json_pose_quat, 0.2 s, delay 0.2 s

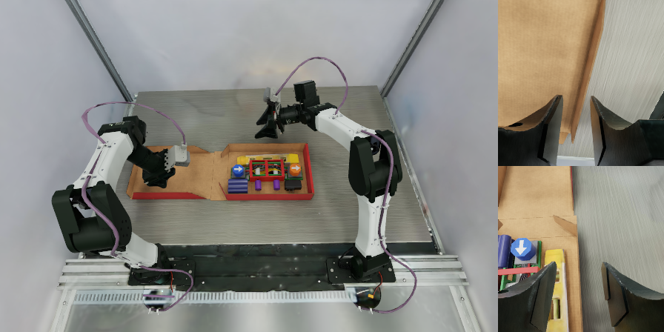R 449 -5 148, 6 95 -30, 100 -7 -1, 48. L 268 307 109, 2 -40 -92, -98 -18 6, 30. Camera -112 24 853, 50 1 -87, -1 -100 -2
{"right": {"position": [0.449, -0.005, 0.148], "rotation": [0.405, -0.592, -0.549, -0.429], "gripper": 0.048}, "left": {"position": [0.268, 0.307, 0.109], "rotation": [0.151, 0.757, -0.621, 0.136], "gripper": 0.030}}

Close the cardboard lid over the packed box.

{"right": {"gripper": 0.047}, "left": {"position": [0.300, 0.343, 0.115], "rotation": [0.113, 0.835, -0.480, 0.246]}}
